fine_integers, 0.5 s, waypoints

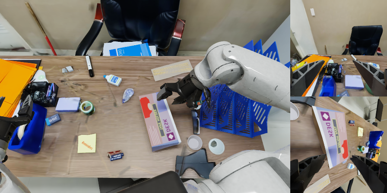R 317 -196 166, 10 53 -84, 24 81 54, 73. L 465 309 241, 94 -24 -26, -26 -96 -5, 79. Camera 90 -23 770, 40 -15 -90, -34 -94 0
31692,-19580,16644,4048,29637,8814,7306,46517,30853,24111,23734,-3547,18319,7880

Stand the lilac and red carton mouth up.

29989,-19730,15765,1240,29675,9396,7192,46517,30853,24111,23734,-3547,18319,7880
